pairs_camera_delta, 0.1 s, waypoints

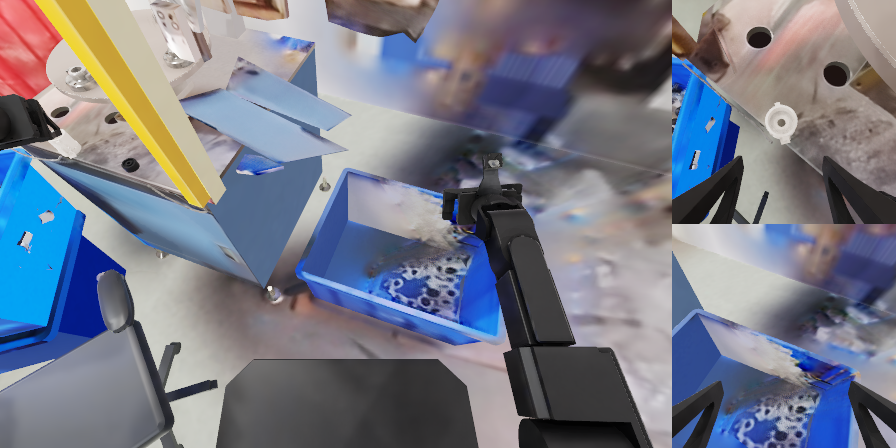R 293 -69 648, 7 -44 89, 99 -6 -11, 99. L -542 -162 538, -19 -9 98, 94 -29 16, 63. Base. Camera 1093, 0 -50 -87

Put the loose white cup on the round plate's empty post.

L: position x=-4 y=+1 z=+10 rotation rx=+0.3 ry=-0.2 rz=-0.2 grip=-1
